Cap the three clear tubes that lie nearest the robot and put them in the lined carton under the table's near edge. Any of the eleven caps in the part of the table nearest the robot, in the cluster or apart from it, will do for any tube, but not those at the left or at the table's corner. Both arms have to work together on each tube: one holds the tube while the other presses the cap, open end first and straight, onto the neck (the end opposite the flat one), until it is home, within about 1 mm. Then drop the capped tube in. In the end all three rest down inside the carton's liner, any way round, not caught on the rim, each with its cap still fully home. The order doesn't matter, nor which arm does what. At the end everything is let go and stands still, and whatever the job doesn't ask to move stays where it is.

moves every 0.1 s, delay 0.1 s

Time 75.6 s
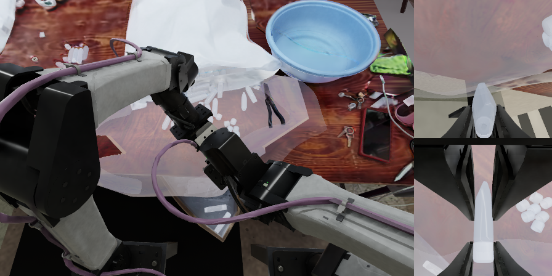C565 R502623297473577557575479563017 L497625304548582469575481563016

R500500501501501500519 L499500499
R501496498501501500514
R504495491 L494506512507499503490
R509484483 L494506511506499503490
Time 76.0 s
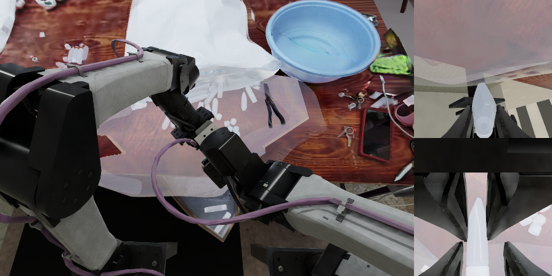C565 R502622298473576559575478562034 L499623300550578463574482565016

R514473475 L494506512506499503490
R514479478497500499500 L495505513507499503490
R520490483495500497500 L493506515507500503490
R525499489494500495500 L491506515506500502490
